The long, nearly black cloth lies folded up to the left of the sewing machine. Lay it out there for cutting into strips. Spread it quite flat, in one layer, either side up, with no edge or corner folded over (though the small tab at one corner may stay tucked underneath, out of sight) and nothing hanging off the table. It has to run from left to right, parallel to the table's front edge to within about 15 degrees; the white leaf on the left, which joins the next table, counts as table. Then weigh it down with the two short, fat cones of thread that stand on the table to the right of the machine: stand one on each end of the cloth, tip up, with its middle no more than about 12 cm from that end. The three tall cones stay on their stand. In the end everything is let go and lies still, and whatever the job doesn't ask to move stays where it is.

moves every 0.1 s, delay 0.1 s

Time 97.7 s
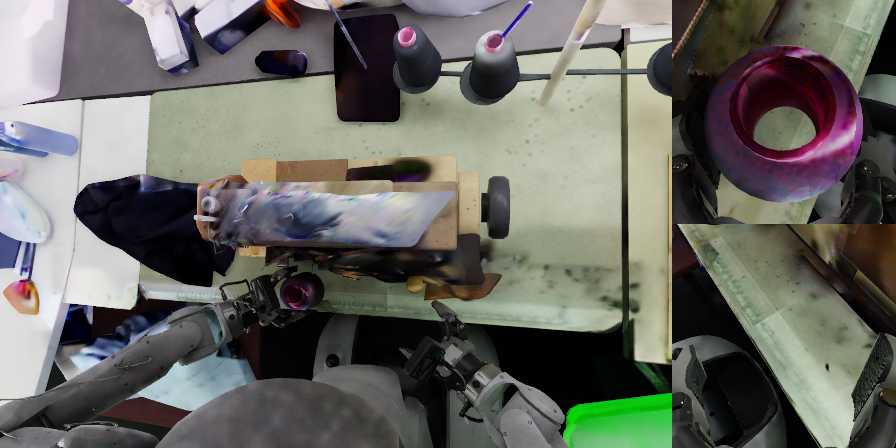C572 R475714218425541552557500582109e553644126 L414718232576554537544500410086e321628174

L462502500500495501490
L461502500499495501490
L461502500499495502490
L461503500499494502490
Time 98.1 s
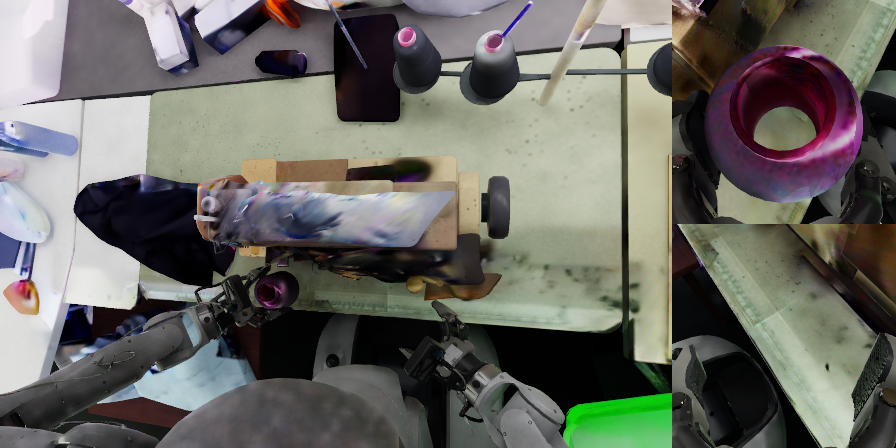C572 R475714218425541552557500582109e553644126 L401718232573554542550500413086e319618179

L462503500499494501490
L462503500499493501490
L461503501500492502490
L461503500499491502490
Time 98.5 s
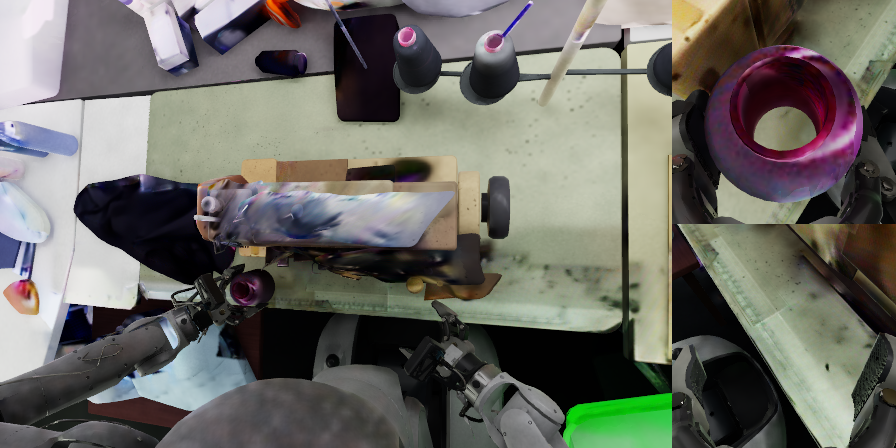C572 R475714218425541552557500582109e553644126 L386717234568553550559500419086e319610184

L461503500499490501490
L462503501499490501490
L462503502499489501490
L462502503499488501490
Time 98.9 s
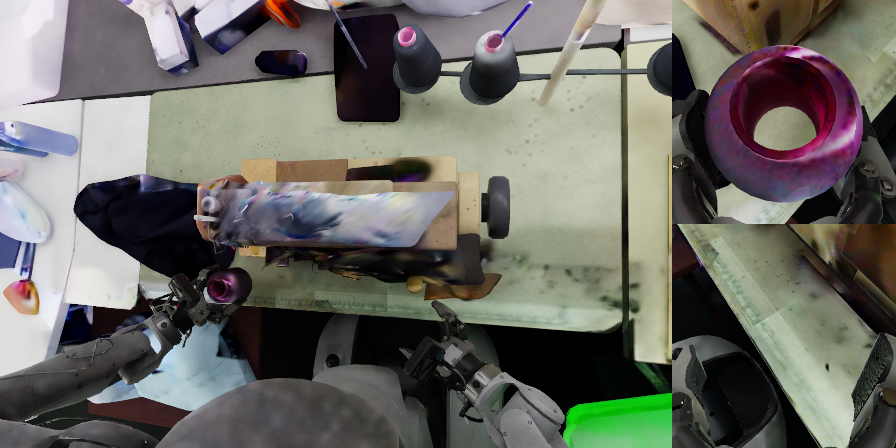C572 R475714218425541552557500582109e553644126 L369717235558554561573500431086e319606187

L461503503499488501490
L461503503500488501490
L462502503500488501490
L462502502499488501490
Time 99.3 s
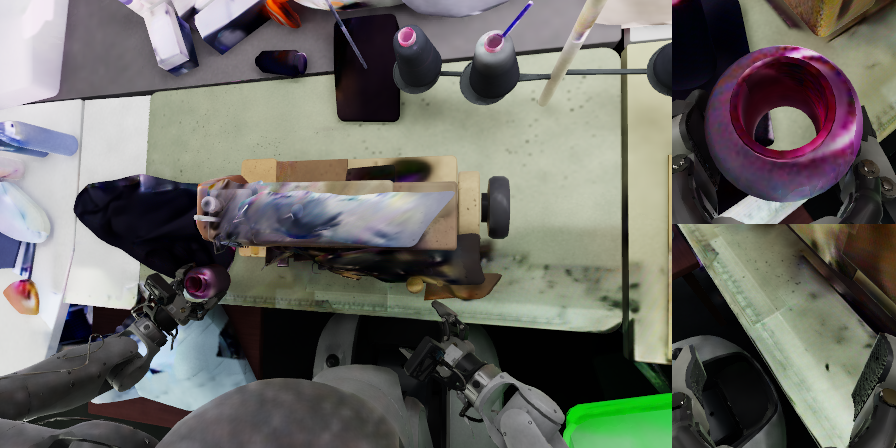C572 R475714218425541552557500582109e553644126 L354717237546554571584500446086e319604188

L462502503499488501490
L462502503499488501490
L462501504500488501490
L462500505500488501490
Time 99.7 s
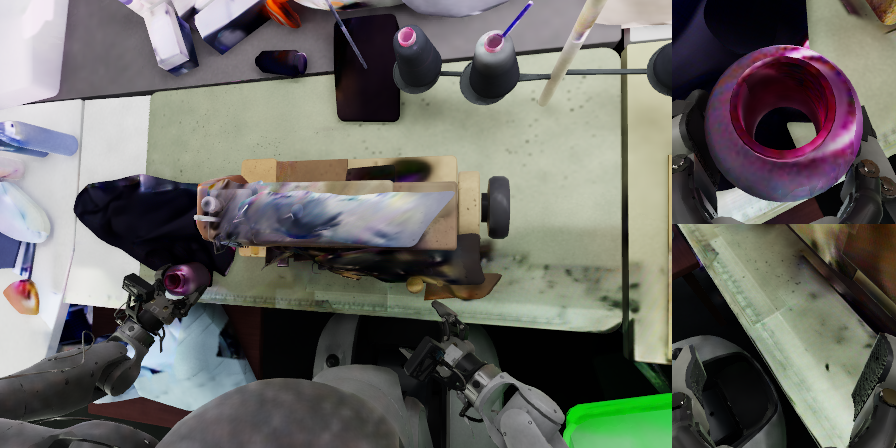C572 R475714218425541552557500582109e553644126 L339718239532554578593500462086e319604188

L462500505500487501490
L463500506500487501490
L463500507500488501490
L464500510500488500490
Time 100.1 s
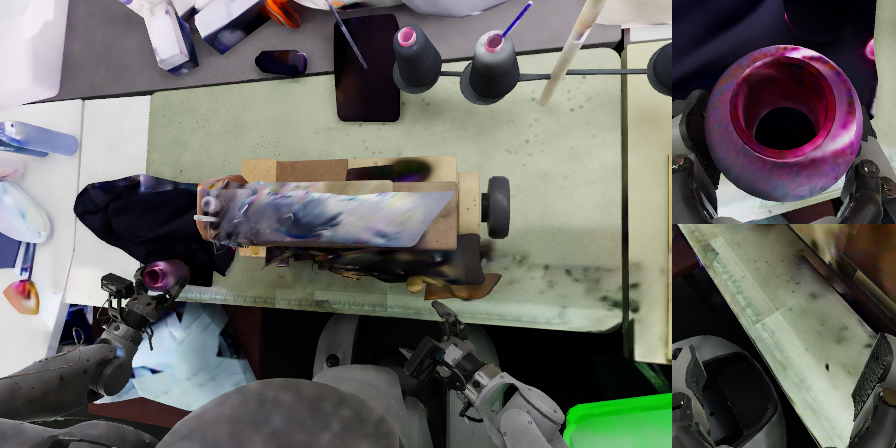C572 R475714218425541552557500582109e553644126 L324718241517555582598500480086e319604188

L464501511500488500490
L465501513500488501490
L465500515501487501490
L467499518501488500490
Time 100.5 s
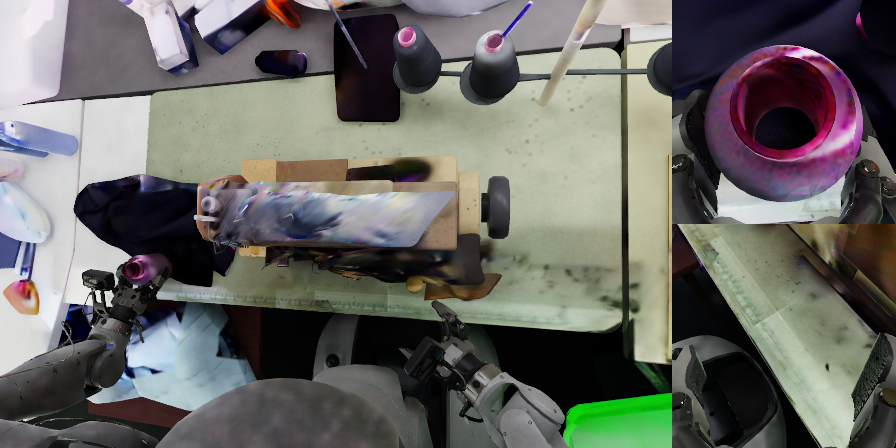C572 R475714218425541552557500582109e553644126 L311718245503555583600500497086e319605187

L467500519501488500490
L467498522501488501490
L469499523501488501490
L469498524501489500490
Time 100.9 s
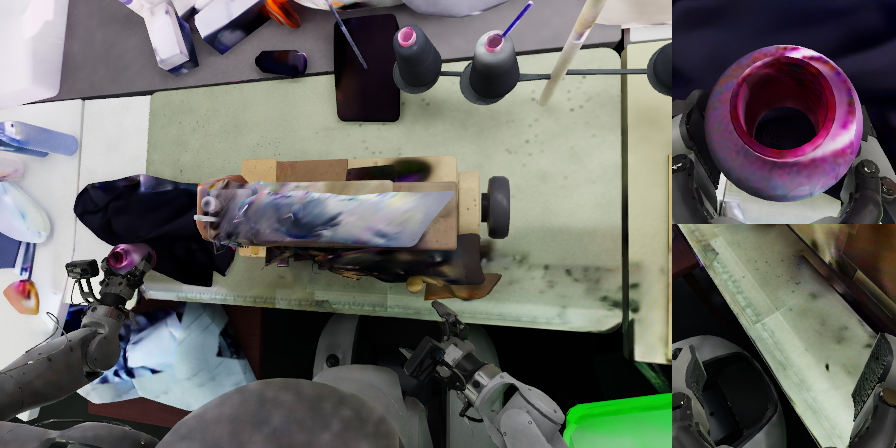C572 R475714218425541552557500582109e553644126 L298719252488555582599500514086e319607185

L469498523501489500490
L468498523501488501490
L469498523501488501490
L469497524502488500490
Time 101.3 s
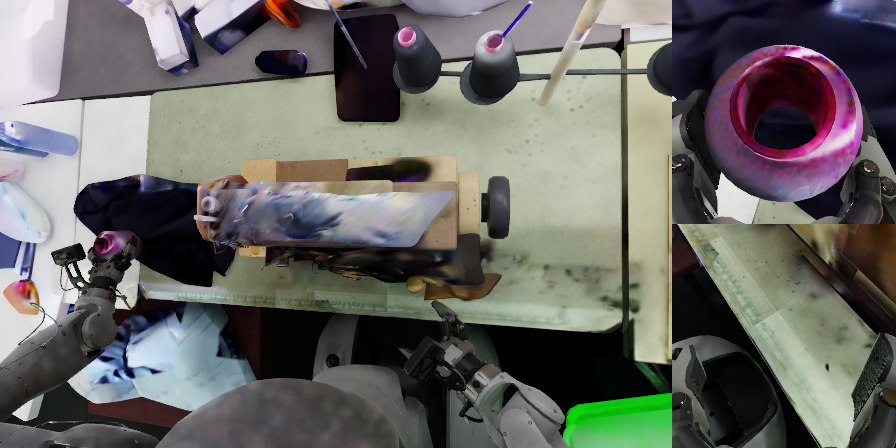C572 R475714218425541552557500582109e553644126 L285720260474556579595501531086e319611183

L468497524502488500490
L467497524501488500490
L467497524501488500490
L468496525502488501490
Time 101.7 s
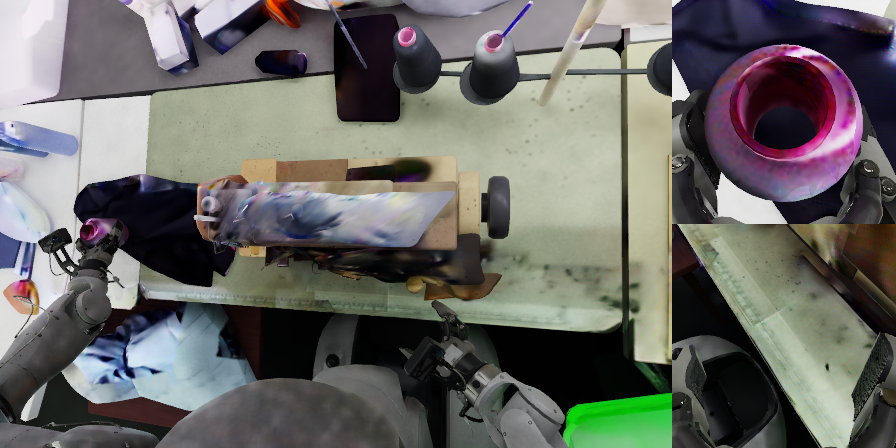C572 R475714218425541552557500582109e553644126 L273720268461556573589500546086e319620181

L469497524502487501490
L469496524502487500490
L468496525502488500490
L469496524502488500490
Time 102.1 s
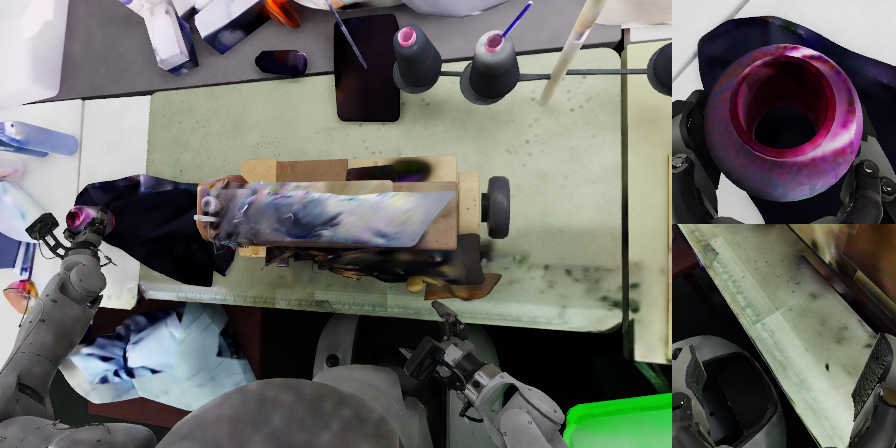C572 R475714218425541552557500582109e553644126 L258720277447556564578501563086e322633183

L473497521502489500490
L481498515502493500490
L486504510501495500490
L489509507500496500490
